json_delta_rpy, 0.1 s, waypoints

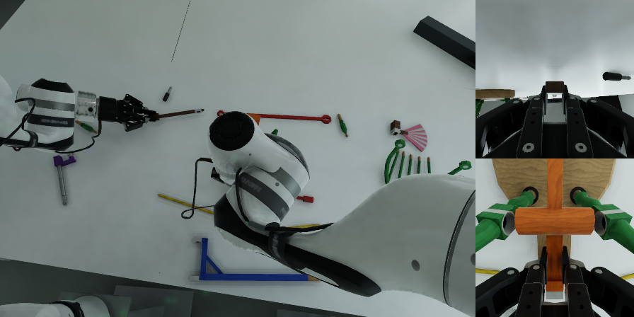R 393 36 92, 13 -2 -99, -7 -100 1, 17. L 618 362 38, 31 -81 -49, 94 33 4, 22. Camera 140 8 756, 45 5 -89, 14 -99 1

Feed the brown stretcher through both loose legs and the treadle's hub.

{"right": {"position": {"x": 0.0, "y": 0.1, "z": 0.0}, "rotation": {"roll": 0.1, "pitch": 0.0, "yaw": 0.0}, "grip": 0.00}, "left": {"position": {"x": -43.8, "y": -11.3, "z": 24.5}, "rotation": {"roll": 1.0, "pitch": -4.6, "yaw": -3.9}, "grip": 0.00}}
